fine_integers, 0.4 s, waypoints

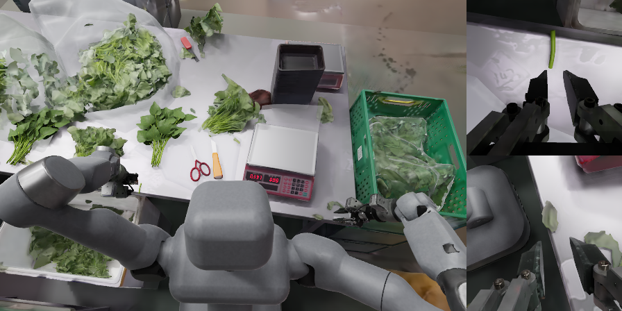R 192 -410 73, 14 47 -87, 96 -28 0, 29. L 315 412 64, 18 0 -98, -1 100 0, 17. Camera -86 -6 1095, 47 1 -88, 2 -100 0
19161,-41043,7291,-22204,-16609,-5843,2901,31513,41180,6367,-210,29629,-23,1668

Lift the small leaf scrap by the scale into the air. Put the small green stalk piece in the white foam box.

19055,-41715,6754,-22210,-16626,-5908,2986,31505,41197,6367,-220,29639,-16,1602
